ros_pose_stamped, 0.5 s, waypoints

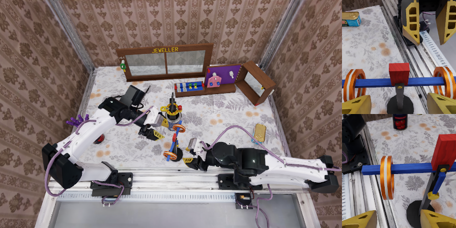R 65 -53 216, 27 85 -45, 95 -31 -2, 36. L 150 40 258, -27 -83 -50, -95 30 1, 46. Camera -172 -22 947, 50 4 -86, 2 -100 -4
right_pose: {position: {x: 0.0653, y: -0.0529, z: 0.2163}, orientation: {x: -0.693, y: -0.496, z: -0.419, w: 0.313}}
right_gripper: {position: 0.0359}
left_pose: {position: {x: 0.1499, y: 0.0402, z: 0.2579}, orientation: {x: 0.512, y: -0.697, z: 0.294, w: 0.407}}
left_gripper: {position: 0.0462}

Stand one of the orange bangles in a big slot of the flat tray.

right_pose: {position: {x: 0.0528, y: -0.0473, z: 0.2214}, orientation: {x: -0.691, y: -0.510, z: -0.407, w: 0.310}}
right_gripper: {position: 0.0356}
left_pose: {position: {x: 0.1500, y: 0.0402, z: 0.2580}, orientation: {x: 0.513, y: -0.695, z: 0.298, w: 0.407}}
left_gripper: {position: 0.0464}
